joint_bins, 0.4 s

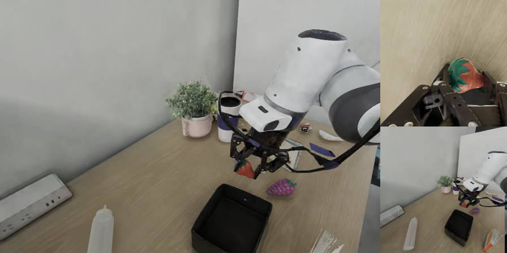R joints -20 32 28 -119 -30 160 -84, 637 116 108, 25 8 -96, -89 -37 -27, 48. Camera 481 516 507, 55 -64 -53, -77 -63 -3

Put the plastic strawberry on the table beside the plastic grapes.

112 140 130 135 128 128 100 21
